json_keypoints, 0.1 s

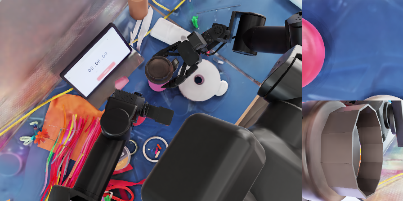R 300 -202 95, 32 88 -35, 94 -34 0, 75. L 289 -68 20, 0 0 -100, -36 93 0, 78. Camera 146 16 1214, 10 -13 -99, -78 -62 0
{"right": {"points": [262.2, -307.7, 137.5, 255.7, -185.9, 95.4, 344.9, -218.3, 95.0]}, "left": {"points": [289.1, -67.5, 140.2, 271.7, -21.9, 20.1, 306.7, -113.8, 20.4]}}

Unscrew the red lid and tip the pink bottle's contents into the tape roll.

{"right": {"points": [265.3, -308.0, 136.7, 268.9, -189.4, 95.0, 339.5, -215.3, 95.4]}, "left": {"points": [287.1, -66.9, 132.2, 273.0, -29.2, 12.1, 301.3, -104.6, 12.2]}}
